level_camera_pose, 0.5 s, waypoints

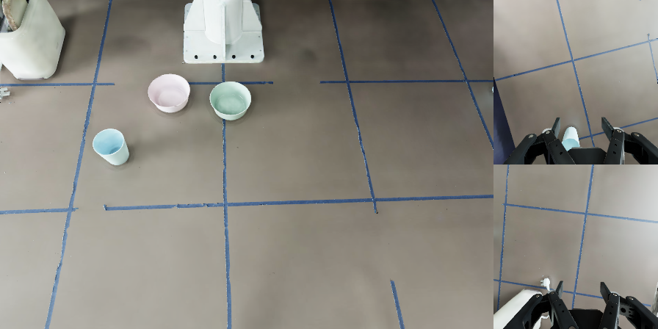R -825 602 437, 1 100 7, -98 2 -17, 78. L 798 588 472, -1 100 2, -98 -1 19, 83. Camera 804, 4 91 42, 100 -5 0
R294651359501600507402502483078 L700647368499600502402499519083

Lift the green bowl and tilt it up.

R337647348502599511409506459038 L658647365466594491406467508078
